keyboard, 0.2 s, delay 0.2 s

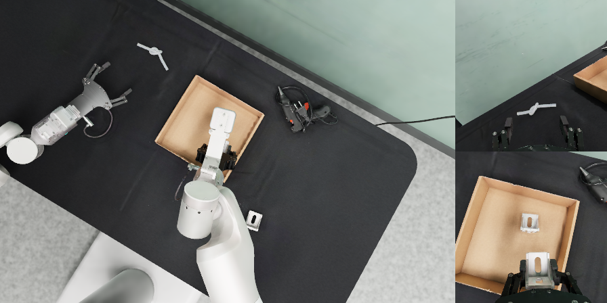R -17 798 65, 13 87 48, 97 0 -25, 35. L -267 808 232, 74 13 66, 59 35 -73, 70. Camera 889, 0 100 7, 100 0 0

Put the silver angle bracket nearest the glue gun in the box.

R> a20 f6 w19 e1 x35
